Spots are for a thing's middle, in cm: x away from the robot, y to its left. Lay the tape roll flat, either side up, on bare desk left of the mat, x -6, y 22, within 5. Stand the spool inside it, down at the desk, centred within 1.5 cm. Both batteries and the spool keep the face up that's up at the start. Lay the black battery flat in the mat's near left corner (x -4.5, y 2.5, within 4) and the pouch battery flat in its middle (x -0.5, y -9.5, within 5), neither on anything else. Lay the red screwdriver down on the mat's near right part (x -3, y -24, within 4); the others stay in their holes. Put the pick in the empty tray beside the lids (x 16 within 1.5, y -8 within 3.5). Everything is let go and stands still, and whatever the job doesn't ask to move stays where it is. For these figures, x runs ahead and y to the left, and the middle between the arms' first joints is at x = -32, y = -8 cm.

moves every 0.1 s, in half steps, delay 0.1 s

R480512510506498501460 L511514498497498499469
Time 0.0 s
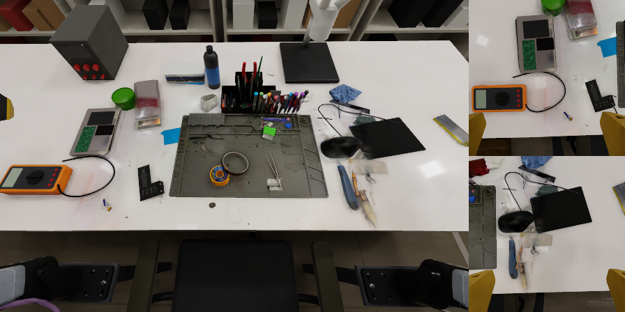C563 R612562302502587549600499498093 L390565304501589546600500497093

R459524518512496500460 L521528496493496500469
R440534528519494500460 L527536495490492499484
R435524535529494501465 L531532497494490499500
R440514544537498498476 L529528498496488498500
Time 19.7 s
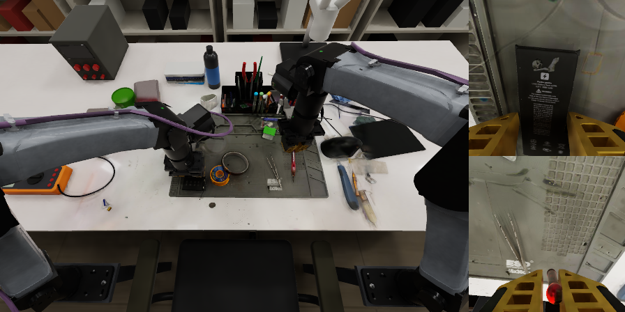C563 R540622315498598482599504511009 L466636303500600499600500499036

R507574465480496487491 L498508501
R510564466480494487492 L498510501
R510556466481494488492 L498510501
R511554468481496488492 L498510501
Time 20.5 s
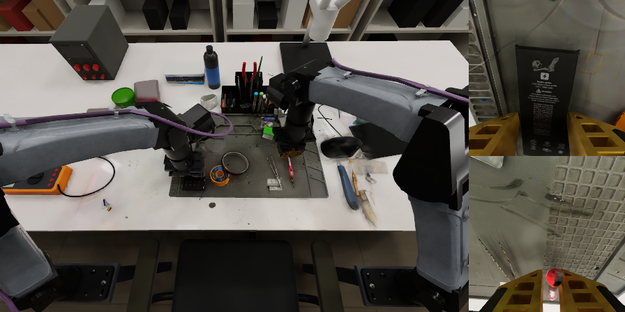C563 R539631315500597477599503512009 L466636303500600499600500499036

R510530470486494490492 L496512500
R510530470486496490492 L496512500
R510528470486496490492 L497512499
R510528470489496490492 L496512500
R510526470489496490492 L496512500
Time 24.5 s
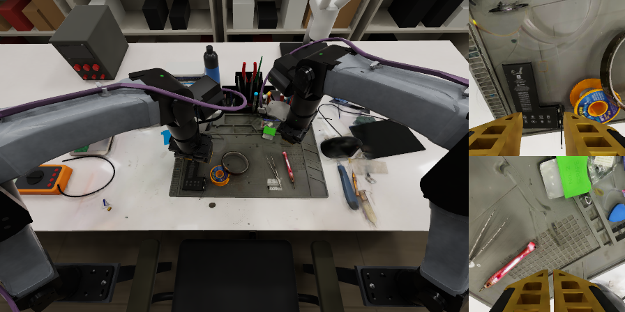C563 R541621325504600505553494584000 L474620309502600503598499480030

R510454501510440486500 L520472506504530500500
R510456501511440484500 L522472505504530500500
R508458502511440484500 L521472508504530500500
R507458503512442481500 L521472508504530500500
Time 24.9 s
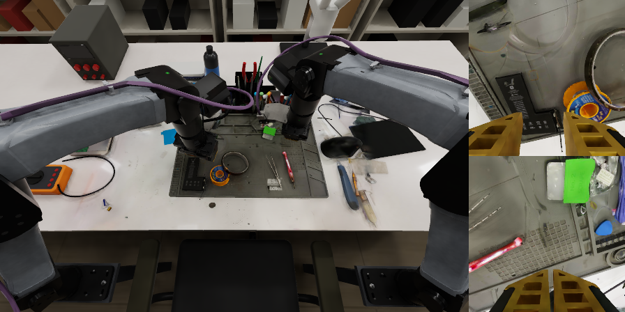C563 R542621328507599511528488595000 L477620311503600505595499469030

R505460504512442481500 L521472508504530500500
R504462502511442479500 L522472505504530500500
R504464502511442479500 L522472505502532499500
R506468501510442478500 L522472505502532499500
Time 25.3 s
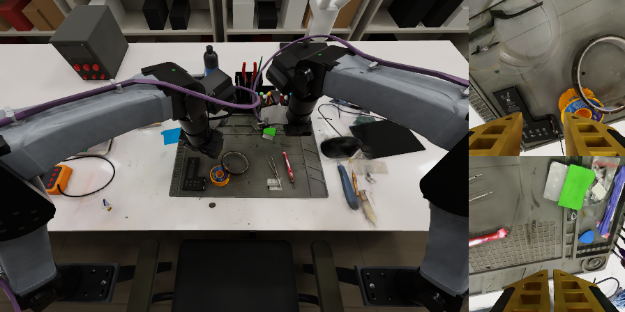C563 R542620332511598518501481598000 L481619313505600507591499458030

R506472501509442476500 L522472505503530498500
R506474501508442474500 L523472502503530498500
R507474503507442472500 L524472501503530498500
R507476503504444472500 L526474505503532498500
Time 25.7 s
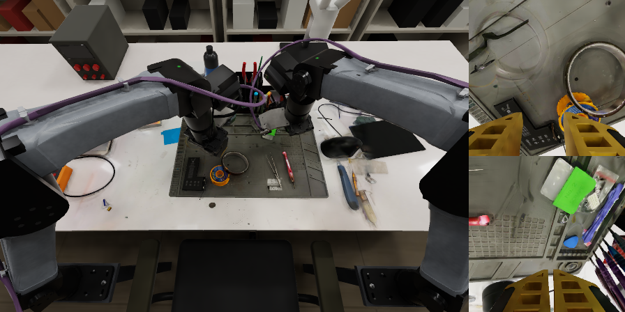C563 R543620336514595526474478594000 L484618315507599509585499448030

R507480503502444468500 L525476503503532498500
R505486504501446467500 L523478502502530499500
R505492504500446465500 L524480501502530499500
R501500506498448463500 L524480501503530498500
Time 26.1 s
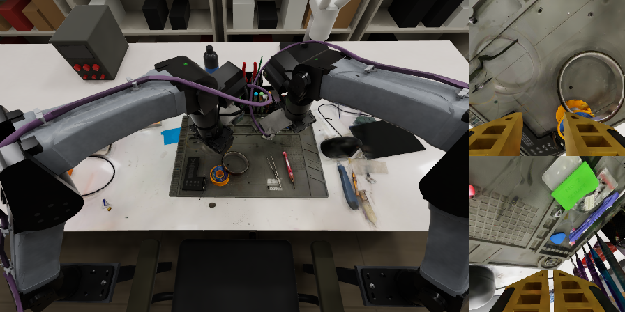C563 R543619339517593533449480583000 L488618318508599510578500438030

R501506506497448462500 L522484501503528498500
R501516506496448460500 L517488497501524497500
R501516506496452463500 L515490498501518497500
R503512501497462469500 L512488497501514497500
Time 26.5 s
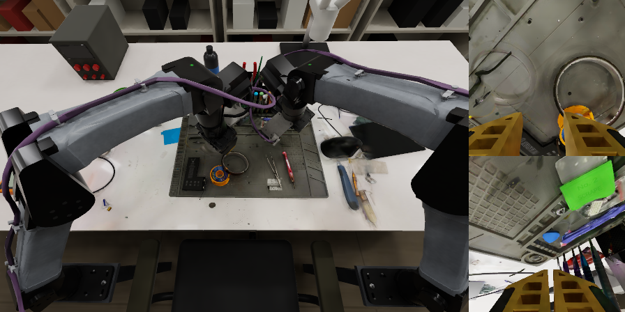C563 R544621343522590539428488569000 L490620319508599511572501431030

R505516492495470473500 L513486499501512494500
R505518485494476478500 L515484498501510494500
R506522482492480479500 L515484498501510494500
R505526481490482480500 L512488497501510494500
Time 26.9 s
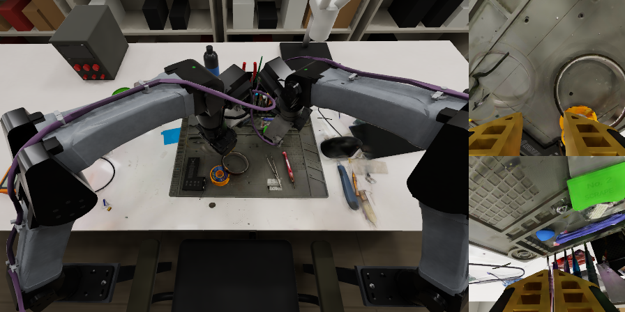C563 R544623346524587543419493558000 L490621319508599510570502429030

R505524481490482480500 L515490498501510494500
R505524478491484482500 L515490498501508494500
R506518475492488484500 L514490496501508494500
R506512475492492486500 L514490496501508494500
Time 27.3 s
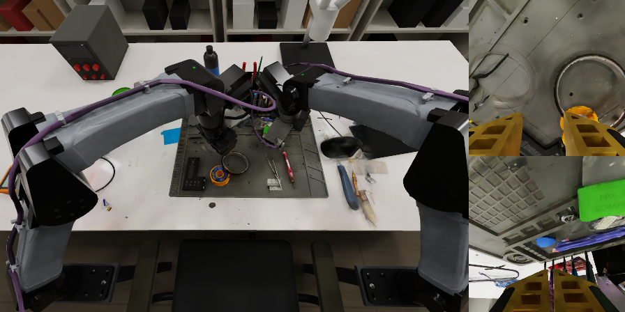C563 R544626347524587544415497553000 L490621319508599510569502428030

R504506476493494488500 L512490497501508494500
R504506476493496488500 L511490495500508496500
R504506476494496490500 L511490495500506496500
R504506476494496490500 L511490495500506496500
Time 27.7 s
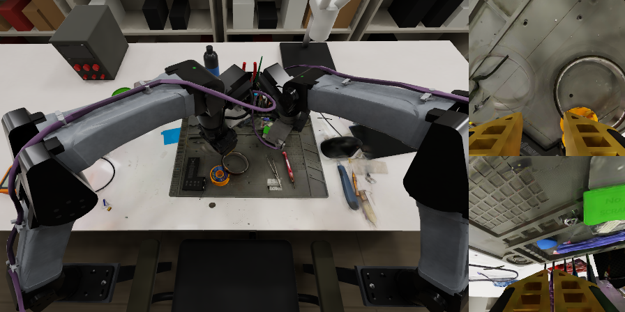C563 R544626347525586544414498552000 L490621319508599510569502428030

R503504475494496490500 L511488495500506496500
R505506474492496491500 L511488495500506496500
R505506474491496489500 L511488495500506496500
R505506474491496489500 L511488495500506496500
R505506474491496489500 L511488495500506496500
R505506474491496489500 L511488495500506496500
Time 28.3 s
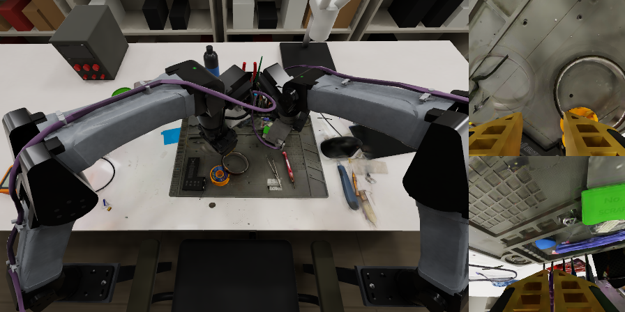C563 R544626347525586545414498551000 L490621319508599510569502427030

R505504474492496491500 L510488496500504496500
R504504476492498491500 L508488497
R508504479493498493500 L506488499
R512504481493500493500 L506488499
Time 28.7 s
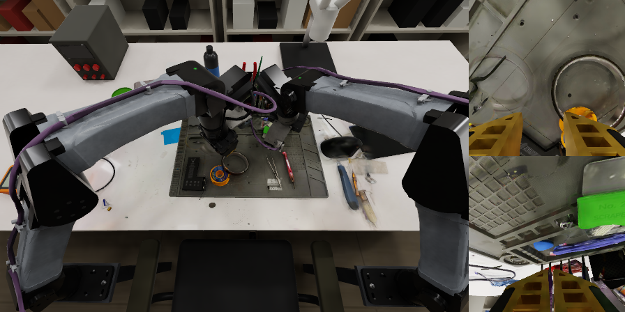C563 R543626346524586545413498550000 L491621319508599510568502426030

R512504481493500493500 L506488499
R512504481493500493500 L506490499
R512504481493500493500 L504492500
R512504481493500493500 L503494501
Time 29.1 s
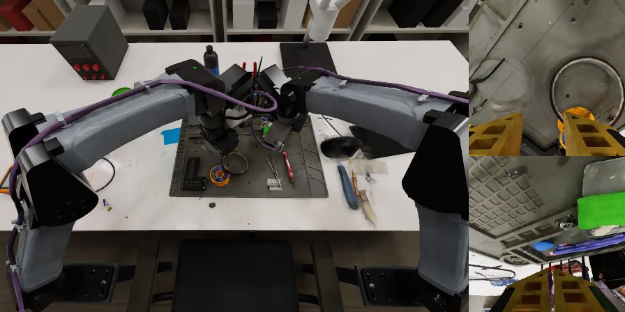C563 R543626346525586545413499550000 L491621319510599510567501426030

R512504481493500493500 L503494501
R510504482494500494500 L503494501
R508502486495500496500 L500496500
R505498492
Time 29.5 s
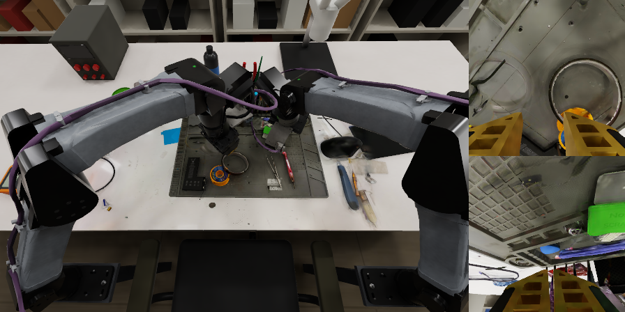C563 R544627345527586543413502550000 L492620319511599510567501426030

R502494496
R501494497
R501494497
R507502507 L502516496
R512512516 L507534496
R514520519 L507552493
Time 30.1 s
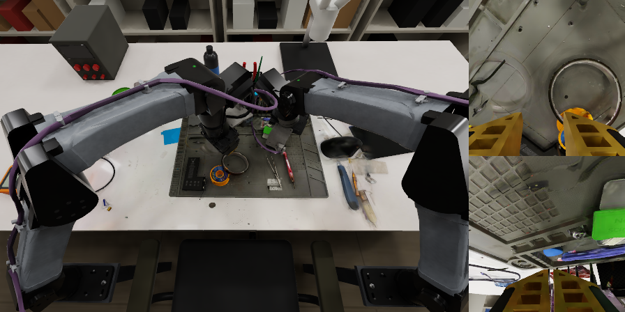C563 R544628344527586542413503550000 L492620319511599510567501426030

R514526522 L509560495
R514528522 L508556497
R511528521 L507550500
R505524520505502504500 L504548502
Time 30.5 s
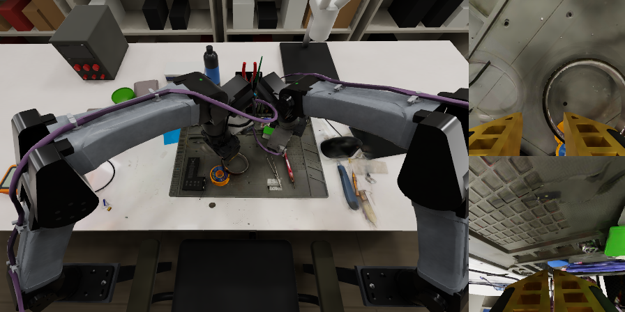C563 R545631344529587541413506549000 L492627317510599509566501425030

R502524518505502504500 L504546502
R502520518505502504500 L504538502
R504520514 L503528501
R497520511 L502522499500498500470
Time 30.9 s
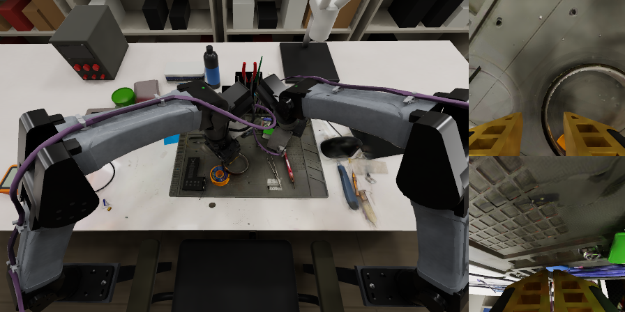C563 R545632345529586542413505549000 L493631318511599510566501425030

R490518511 L499520498500498500470
R483518511 L498520497498498501489
R477518509499502506500 L496520498498498501495
R475516506497502507500 L495518496498498501495
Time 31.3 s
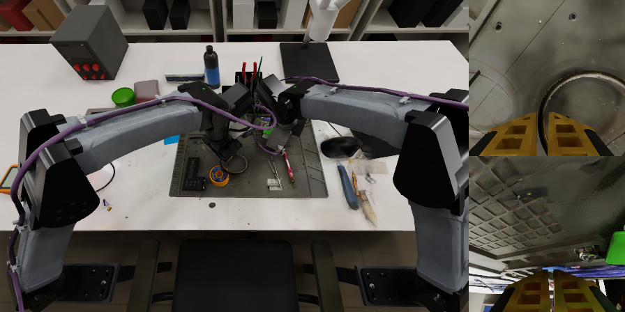C563 R545633347529585544413505549000 L493631318511599511566500425005

R472512501497502507500 L495518496498498501495
R473512498497502507500 L495520496
R472512496495502508500 L495518496
R472512496495502508500 L495518496
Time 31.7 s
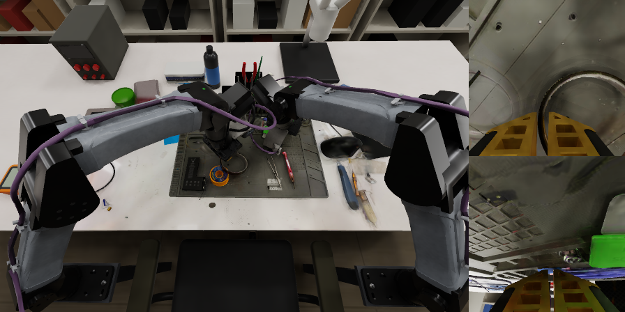C563 R543633348530584545413505549000 L493631318511599511566500425005

R475512497495502508500 L495518496
R478512495494502506500 L495518496
R482512494494502506500 L495518496
R488510496494502506500 L495518496
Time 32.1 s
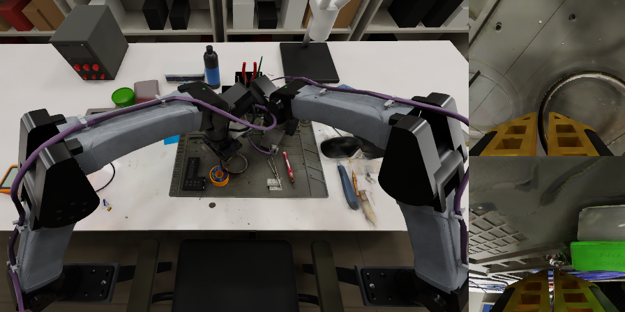C563 R541634348530584545413504549000 L493631318511599511566500425005

R489510493495502508500 L495518496
R489510493495502508500 L495518496
R489510493494502506500 L495518496
R489510493494502506500 L495518496
R490510495495502508500 L495518496
R490510495495502508500 L495518496
R489510493494502506500 L495518496
R489510493494502506500 L495518496
R489510493495502508500 L497518495
R489510493495502508500 L495518496
R489510493494502506500 L495518496
R489510493494502506500 L495518496
R489510493495502508500 L495518496
R489510493495502508500 L495518496
R489510493494502506500 L495518496
R489510493494502506500 L495518496
R489510493495502508500 L495518496
R489510493495502508500 L495518496
R489510493494502506500 L495518496
R489510493494502506500 L495518496
R489510493495502508500 L495518496
R489510493495502508500 L495518496
R489510493494502506500 L495518496
R489510493494502506500 L495518496
R491492494495502508500 L495492496
R494476494495502508500 L496468498
R495460491494502506500 L491440496
R495448489494502509500 L489412497
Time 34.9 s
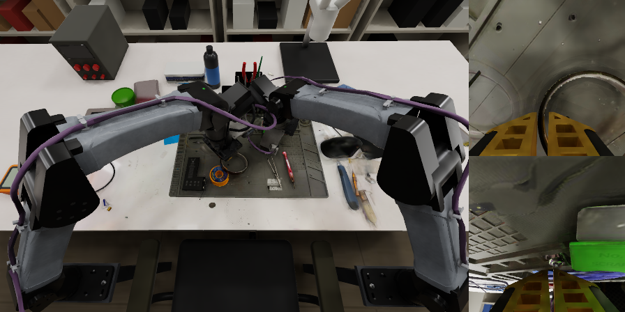C563 R541633348530585544413506549000 L494630318512599511566500425005

R493440493496502509500 L480406494500496500495
R492440486497502511530 L448426488502494499495
R489436483498502513530 L417446480503490498495
R488432481499502517519 L403448480507488493495
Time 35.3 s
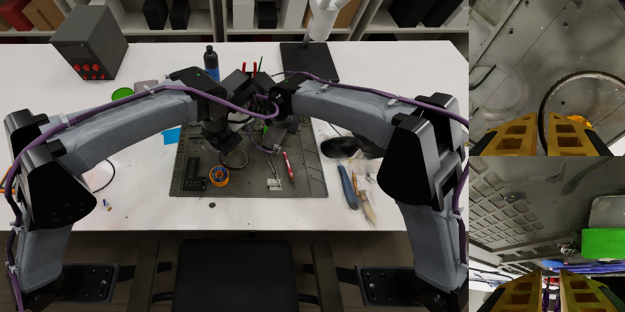C563 R542631346532586540413510549020 L491623316510599510566500425005

R486438490502502518500 L408446503517486485495
R486444497504502518500 L417450518524486478495
R489456502506504517500 L421462516525488480495
R490462504505504516500 L448466518522492482495
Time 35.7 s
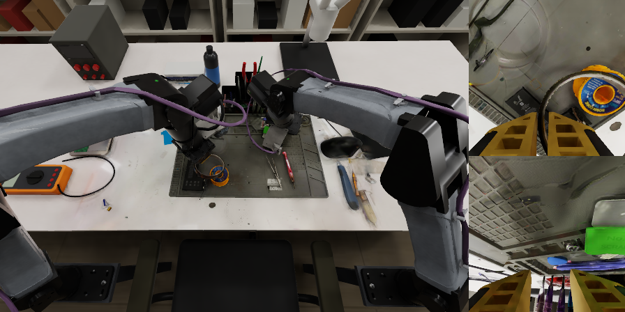C563 R542630344531587538413510548029 L474621311510599511571501430005

R491470505507504515500 L452466521522492482495
R493474507507504515500 L443468519522492482495
R495480510507504515500 L421472509521490485495
R492476514508504516500 L440466513519492486495
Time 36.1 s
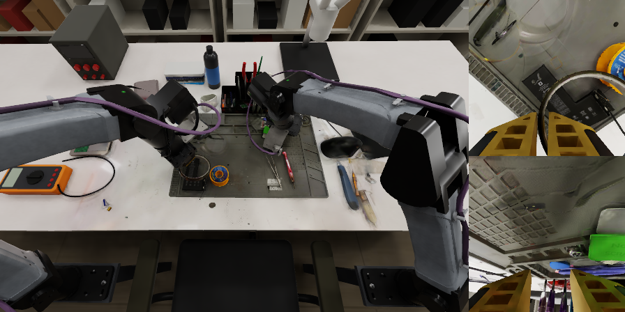C563 R542631343532587537413511548029 L463622309513598515574501432005

R489470516508504516500 L444466516523492484495
R488468515508502516500 L440472513522492482495
R488468515509502515500 L420478504521490485495
R488468515509502515500 L442472512519492486495
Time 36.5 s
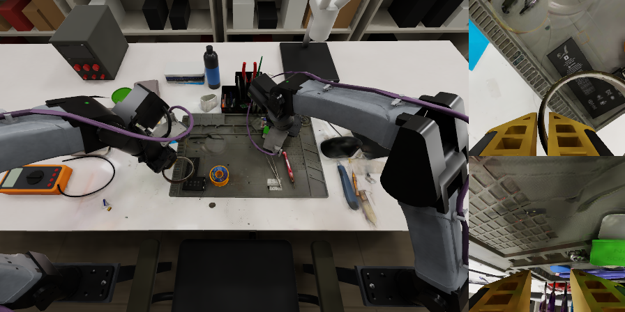C563 R542631343532587537413511548029 L452622308516597521577501436005

R488468515509502515500 L445470513521494485495
R488466515509504515500 L441474511521494485495
R488466515508504516500 L419480503521492485495
R490466514508504516500 L441476508520494487495
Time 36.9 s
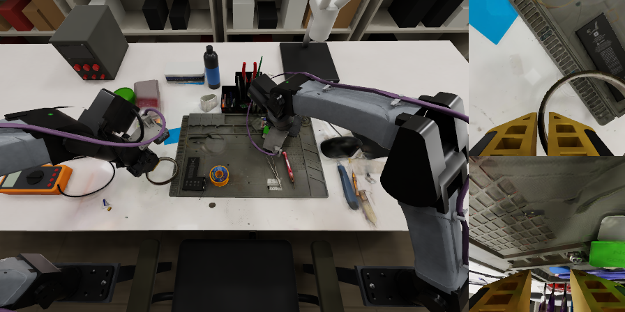C563 R542632343531587537413511548029 L441622306519595525580500440005

R490466514509502515500 L444476509520496487495
R488466512508502514500 L440478509520496487495
R488466512507504515500 L419484503520494487495
R490464514509504515500 L439480505520496490495
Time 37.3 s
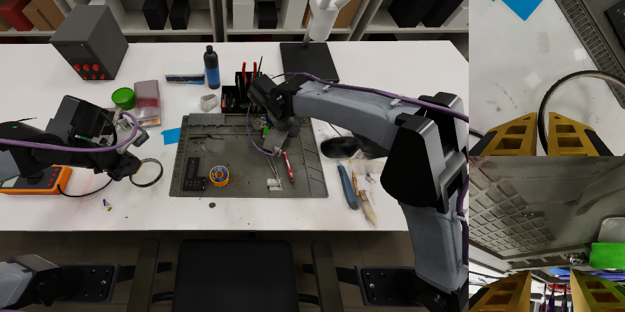C563 R542632343531587537413511548029 L429622305521593530583499444005

R490464514509504515500 L454494505520498490495
R490464514507502515500 L459512506520500490495
R490464514508502514500 L464510506518498491495
R490464514508504514500 L480516513517500494495
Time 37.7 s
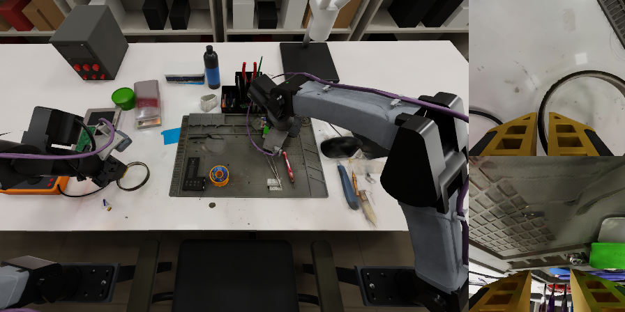C563 R542632343531587537413511548029 L420626303523592533585498447005

R488464515509504515500 L499512522520504495495
R490464514508504516500 L502518522517502494495
R490464514508504514500 L498522520514500496495
R490464514508502514500 L498522520512498497495
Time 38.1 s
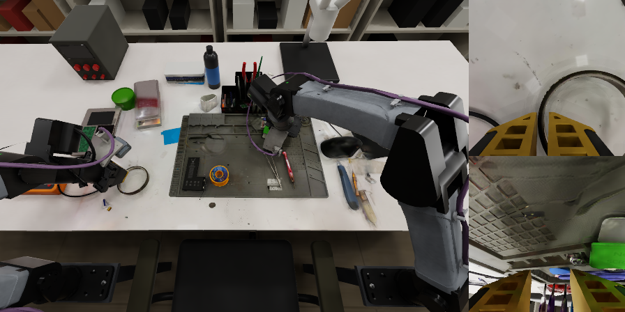C563 R542632343531587537413511548029 L419630302524590535584498446005

R490464514508502514500 L497516518512498497495
R491464515507504515500 L497510518512498497495
R490464514509504515500 L497508518511498495495
R490464514509504515500 L496510517510498496495
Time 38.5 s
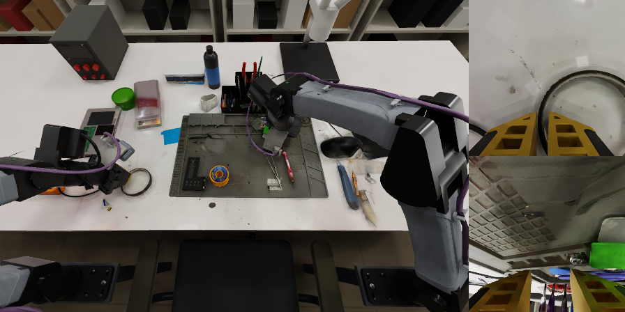C563 R542632343531587537413511548029 L419634303525590537584499446005

R490464514507502515500 L496514512508498497495
R490464514507502515500 L493518507
R488464515509502515500 L491516501
R488464515509504515500 L491516496
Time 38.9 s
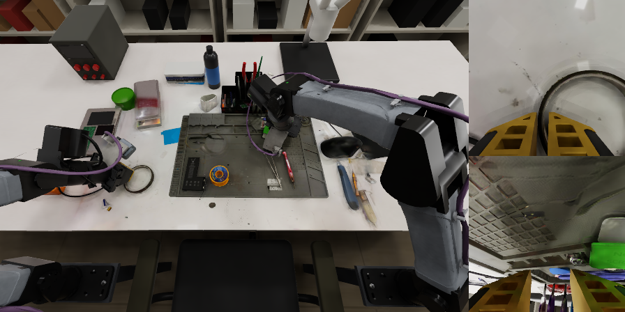C563 R542632343531587537413511548029 L420635306527587540584500445005

R488464515509504515500 L489516493
R490464514507502515500 L488516491
R490464514507502515500 L489514490
R490464514509504515500 L489516490
R490464514509502515500 L489514490
R490464514508502514500 L488514491
R490464514507504515500 L489516490
R488464512507502515500 L489516490
R488464512507502515500 L489514490
R490464514507504515500 L489514490
R488464512507502515500 L489514490
R488464512507502515500 L489516490
R488464512507504515500 L489516490
R490464514507504515500 L488514491
R490464514507502515500 L488514491
R488464512507502515500 L489514490
R488464512507502515500 L489514490
R490464514507504515500 L489516490
R488464512507502515500 L488514491
R488464512507502515500 L489514490
R490464514508504514500 L489516490
R490464514508504514500 L489514490
R490464514507504515500 L489514490
R490464514507502515500 L489514490497498502521
R490464514508502514500 L489514490497498502521
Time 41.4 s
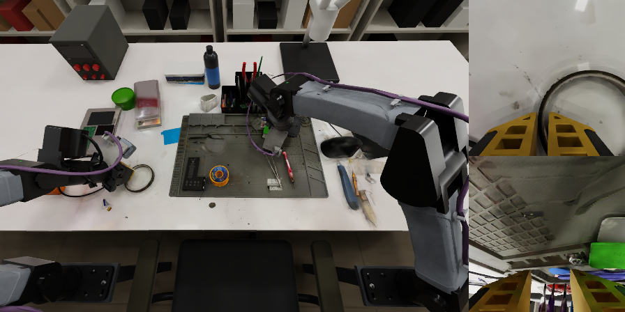C563 R542632343531587537413511548029 L420635306527587541584500445008

R490464514508502514500 L489514493498496501515
R490464514507504515500 L488508496
R490464514507504515500 L488508496
R490464514507502515500 L490508495
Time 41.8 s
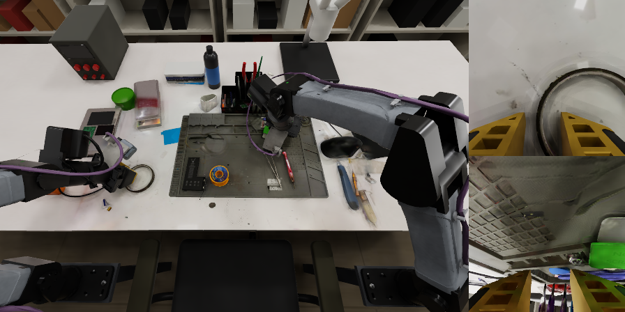C563 R542632343531587537413511548029 L420636306527587540584499445025

R488464512507502515500 L490484495
R488464512508502514500 L490460495
R490464514508504514500 L497432495497498502500
R490464514507504515500 L504404500
R490464514507504515500 L511396507
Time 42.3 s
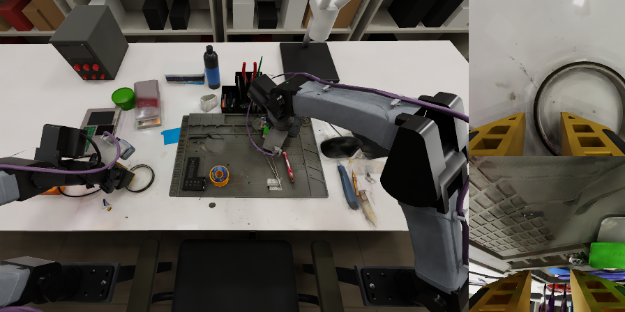C563 R542632343531587537413511548029 L420632305527589538584498445025

R490464514507502515500 L536422494499502506540
R490464514508502514500 L558454483489502509540
R488464512507504515500 L569470483486502511530
R490464514507504515500 L569478490487498513511
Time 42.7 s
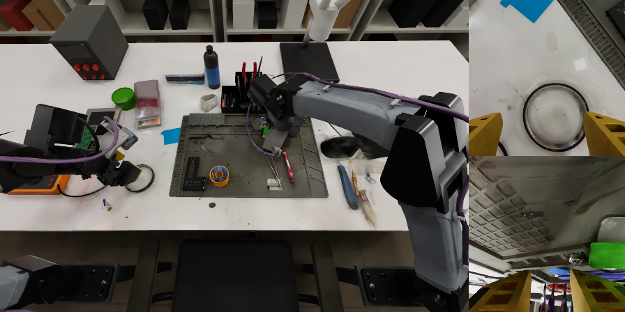C563 R542632343531587537413511548029 L429621305528589536579500439067

R490464514507502515500 L565482495490496514505
R488464512507502515500 L566484497490496514500
R488464512507504515500 L539484502495492510500
R490464514507504515500 L540484504495492510500
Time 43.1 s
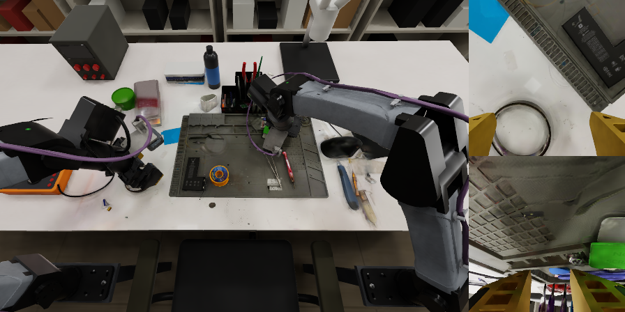C563 R542632343531587537413510548029 L443620303526592528574499433075

R490464514508502514500 L548484501495492510500
R488464512507502515500 L570480499493498511500
R488464512507504515500 L548482501496496509500
R490464514507504515500 L543482502495494510500
